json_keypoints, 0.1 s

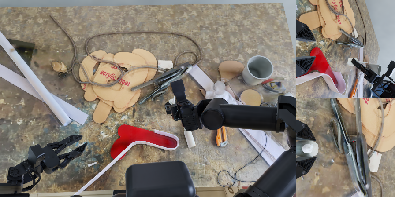R 445 -92 66, 48 15 -86, 30 -95 0, 31. L 259 272 176, 54 -70 -47, -79 -61 0, 29. Camera 66 7 1168, 35 1 -94, -1 -100 -1
{"right": {"points": [387.2, -109.2, 169.6, 437.8, -67.3, 66.0, 453.0, -115.8, 66.2]}, "left": {"points": [194.4, 355.2, 232.8, 239.5, 256.5, 175.9, 278.6, 286.6, 176.0]}}

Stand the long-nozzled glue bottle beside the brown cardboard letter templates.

{"right": {"points": [387.0, -94.9, 170.7, 441.8, -67.7, 67.0, 447.7, -86.8, 67.0]}, "left": {"points": [194.4, 355.2, 232.8, 239.5, 256.5, 175.8, 278.7, 286.8, 176.0]}}
